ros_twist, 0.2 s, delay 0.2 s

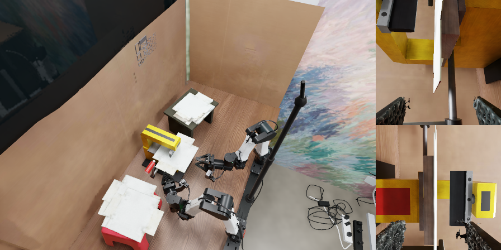R 334 3 183, 95 31 1, -1 0 100, 54. L 450 161 178, 69 -72 -6, -9 -1 -100, 63. Camera 106 617 1367, 26 -55 -79, -90 -43 0

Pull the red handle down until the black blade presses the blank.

right_twist: {linear: {x: -0.087, y: 0.070, z: 0.011}, angular: {x: 0.03, y: -0.01, z: -0.50}}
right_gripper: {position: 0.054}
left_twist: {linear: {x: -0.015, y: 0.037, z: 0.115}, angular: {x: 0.20, y: 0.33, z: 0.51}}
left_gripper: {position: 0.064}
